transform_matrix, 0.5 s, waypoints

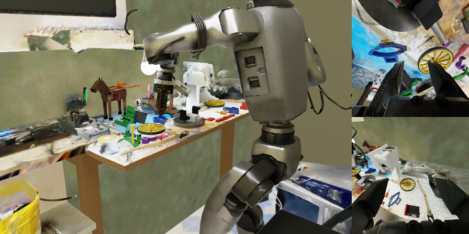R 164 -276 203, 90 36 -25, 37 -93 -3, 82. L 273 118 50, 3 17 -99, -75 66 9, 43. Camera -363 749 302, 64 -71 -29, -74 -67 0
right matrix: 0.247 0.370 0.896 0.164 0.069 -0.929 0.364 -0.276 0.967 -0.028 -0.255 0.203; gripper: 0.082
left matrix: -0.666 -0.745 0.028 0.273 -0.732 0.660 0.169 0.118 -0.144 0.092 -0.985 0.050; gripper: 0.043

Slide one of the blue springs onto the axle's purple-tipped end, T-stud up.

right matrix: 0.246 0.370 0.896 0.164 0.070 -0.929 0.365 -0.276 0.967 -0.027 -0.254 0.203
left matrix: -0.617 -0.778 0.121 0.293 -0.746 0.626 0.228 0.104 -0.253 0.050 -0.966 0.053
